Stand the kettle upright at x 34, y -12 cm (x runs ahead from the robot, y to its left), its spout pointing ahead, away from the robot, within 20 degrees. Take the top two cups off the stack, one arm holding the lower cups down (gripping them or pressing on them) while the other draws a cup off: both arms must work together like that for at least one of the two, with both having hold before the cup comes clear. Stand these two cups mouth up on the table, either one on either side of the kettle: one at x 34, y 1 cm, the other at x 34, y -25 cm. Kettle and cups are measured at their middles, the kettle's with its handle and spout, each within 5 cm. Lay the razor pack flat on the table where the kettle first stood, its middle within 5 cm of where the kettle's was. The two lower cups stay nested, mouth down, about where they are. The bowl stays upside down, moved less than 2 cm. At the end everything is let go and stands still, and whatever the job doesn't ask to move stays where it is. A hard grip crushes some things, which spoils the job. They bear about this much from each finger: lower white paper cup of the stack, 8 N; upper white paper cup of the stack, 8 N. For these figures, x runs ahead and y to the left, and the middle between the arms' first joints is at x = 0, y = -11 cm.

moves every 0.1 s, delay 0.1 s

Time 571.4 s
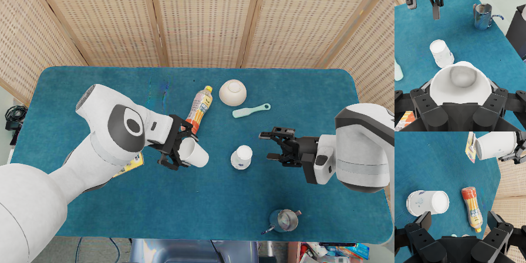C567 R547677313423558528450419530085e560558217 L490672304558581490468511406069e434556213

R494488494554460484500 L460509465506497527500
R494488494554460484500 L460509466506497527500
R495488494554461484500 L459509467507497526500
R495488494554461484500 L458510468507497526500
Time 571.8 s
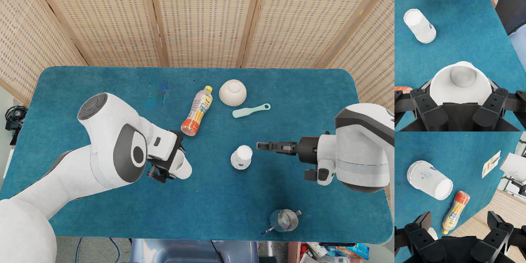C567 R547677313423557528436433462085e560558217 L480676296534594492465504406069e434555203

R495488494554461484500 L457511469507497526500
R495488494554461484500 L460516472507497525500
R495488494554461484500 L464521476507497524500
R492501495537472488500 L472530481506497517500
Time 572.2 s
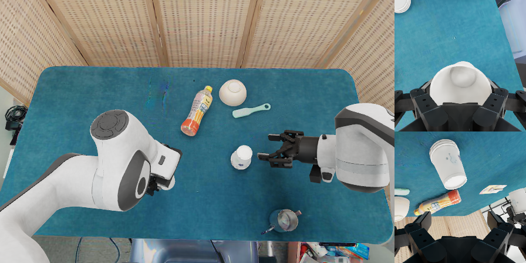C567 R547677313423557528454481413085e560558217 L469681288508600495465498406069e435555196

R488514496521484493500 L478539485505498510500
R489514496509493497500 L485531491505498504500
R488527499503498498500 L490533495503498501500
R487536503 L495534499503498501500
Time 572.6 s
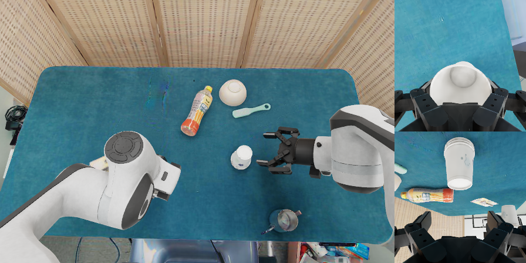C567 R544680311423558526468499405085e559558220 L464690284500600498465498406069e437555197

R486543505500501498500 L498535501
R481547507 L500539501
R479544509499501498500 L500538500
R482532511 L500530500
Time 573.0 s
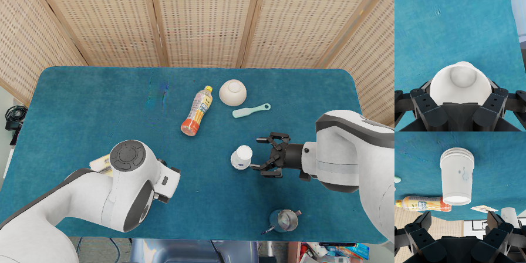C567 R540692311424559526468500405085e557561227 L463699284499600499465499406069e437555206

R482524514 L500526500
R483517515 L501521501
R484513515 L501517501
R488509512 L502513501
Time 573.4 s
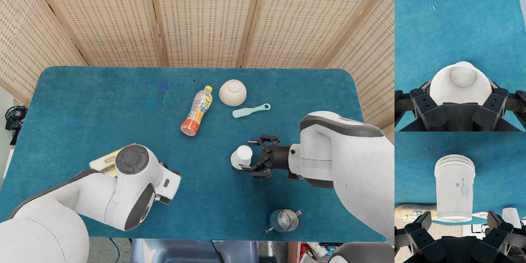C567 R535699313424560525468499405085e554564234 L463705284499600498465498406069e437556214

R489508511 L502508501
R490507511 L502504501
R489506511 L502502502502498499500
R489507510 L501501502502498499500
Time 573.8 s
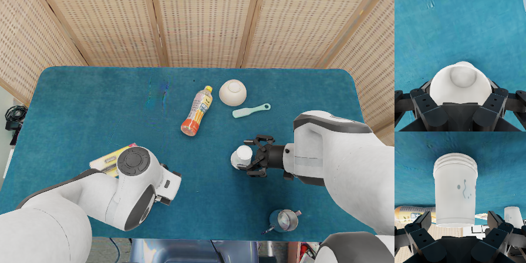C567 R533701314424560525468499405085e553565237 L463707284499600498465498406069e437557217

R489507510 L501501502502498499500
R489507510 L501501501
R490506509
R493504509 L500502498
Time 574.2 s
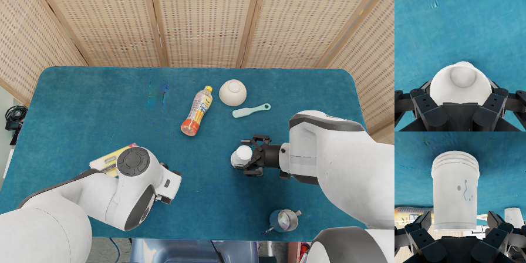C567 R531703315424560525468499405085e552566238 L463707285500600500466500406069e437557217

R495503508 L500502498
R496501508 L499501498
R496500508
R496500508
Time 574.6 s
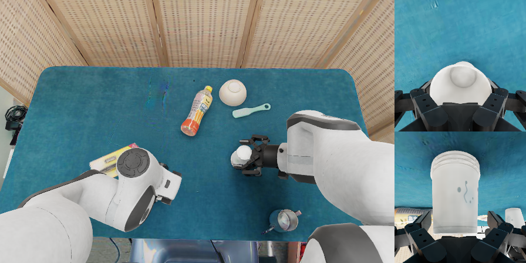C567 R530703315424560525468499405085e551567239 L463708285500600500467500406069e437557217

R497500506
R498501504
R499501502
hold
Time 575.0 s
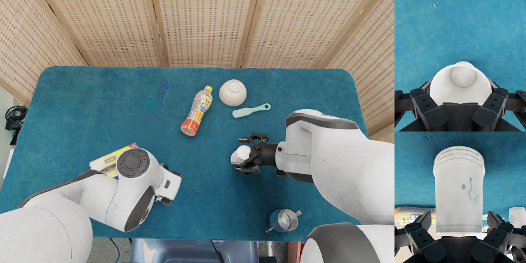C567 R529703317424560526467500406085e551567239 L463708284500600500467500406069e437557217

hold
hold
hold
hold
R501499499500500500466 L500499500500500500516
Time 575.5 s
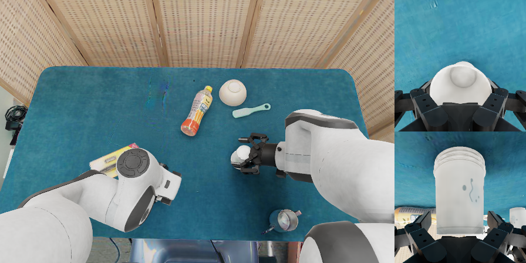C567 R529703317424560526467500406085e551567240 L463708284500600500467500406069e437557217

R501499499500500500466 L500499500500500500516
R500499499500500500466 L500499500500500500515
R500499499500500500480
R500499499500500500494
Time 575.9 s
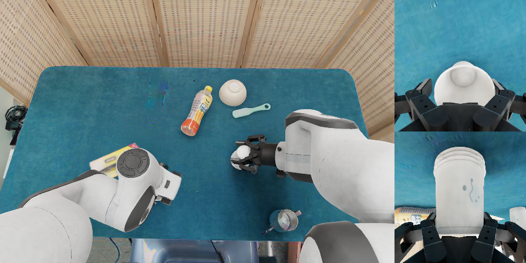C567 R529704317424560526467500406051e551567240 L463708284500600500467500406085e437557217

hold
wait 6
L500494500
L500488500
L500478500
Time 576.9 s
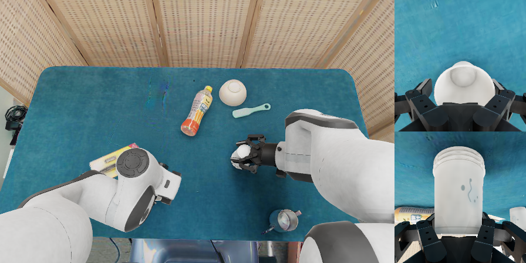C567 R529703317424560526467500406051e551567240 L463707285500600500468500405085e437557216

L500469499
L501457498
L502449498
L502450498
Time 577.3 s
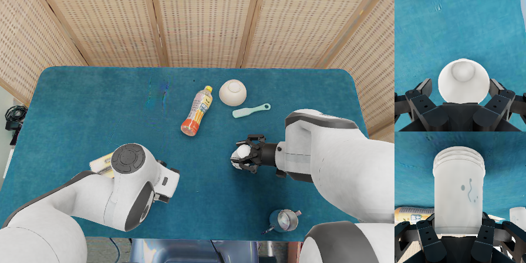C567 R529703317424560526467500406051e551567240 L463699285500600499468499405085e437556206

L507453503500502498500
L512457508499501496500
L523472517496501489500
L531486525494501484500
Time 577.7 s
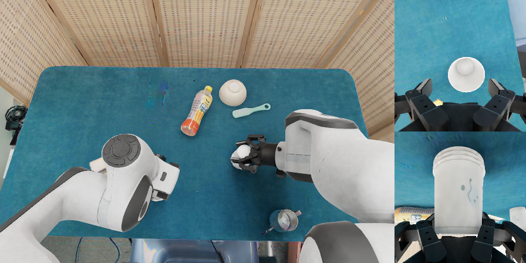C567 R529703317424560526467500406051e551567240 L466685287503600501468502405085e437555196

L530498524493502484500
L532509528491502484500
L536517530490502483500
L537519531489502483500
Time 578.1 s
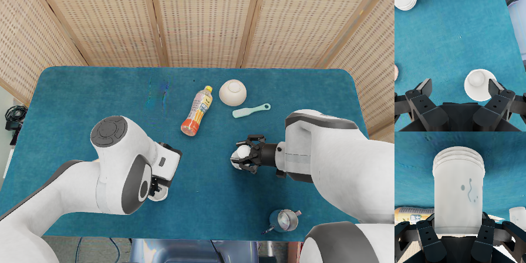C567 R529703316424560526467500406051e551567240 L474682293520598497468504405085e436555201

L539520534489502482500
L540519536489502482500
L538518535490501483500
L538517537491501482500
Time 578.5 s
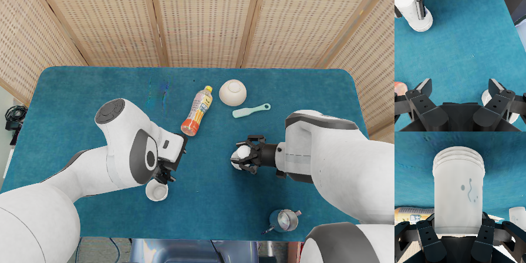C567 R529703316424560526467499406051e551567239 L485685301537592490468502405085e436557216

L539517537491501482500
L536517535492502482500
L536518536491502482500
L536518537491502481500
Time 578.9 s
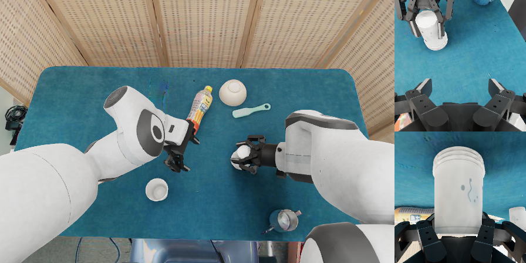C567 R529703316424560526467500406051e551567239 L496687309553584484468502405085e437561231

L533518536491502482500
R500498501 L534522534492501482500
R500496501 L537526531492501482500
R500496501 L533525524493501484500
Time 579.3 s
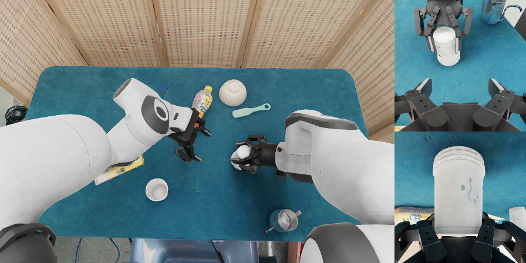C567 R529703317424560527467500406051e551567239 L506690318566572479468501405085e437568244

R500494501 L534531516495501489500
R500493500 L534536509496501493500
R500493499 L532535505497501496500
R500493498 L533538501
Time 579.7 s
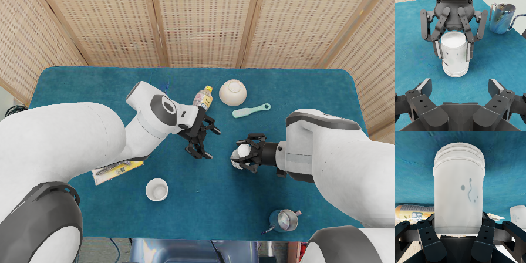C567 R529701317424560528467501406051e551566238 L515697320572565475467500406085e438576254

R500492497 L534542499
R500493496 L531540498
R501495496 L532540496
R501497496 L530537497
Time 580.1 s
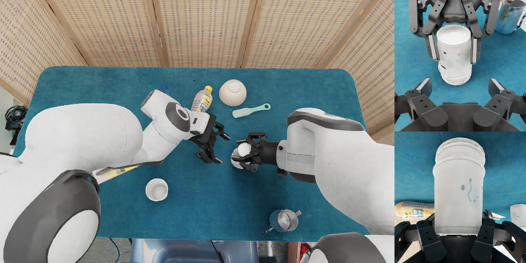C567 R529700317424559528467502406051e552565237 L524706317572564474467500406085e441581259

R501498497497500500500 L523530500
R501499497497500500500 L521526500
R501500497497500500500 L519523501
R501500498 L516520502
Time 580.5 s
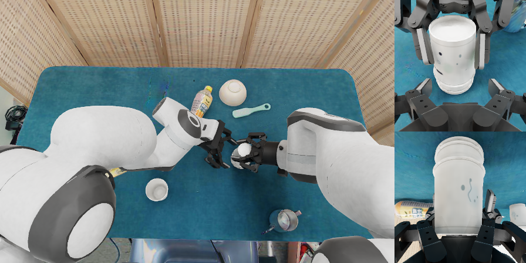C567 R529699317424560527467501406051e552565236 L530711315572564474467500406085e444585262

L516518501
L515516501
L514515501
L511514502
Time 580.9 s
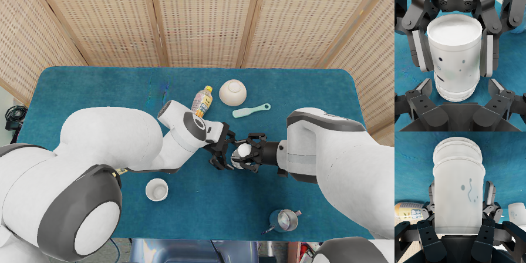C567 R529699317424560526467500406051e552565236 L533713314572564474466500406085e446587263

L510514502
L511514502
L512515502
L512515501
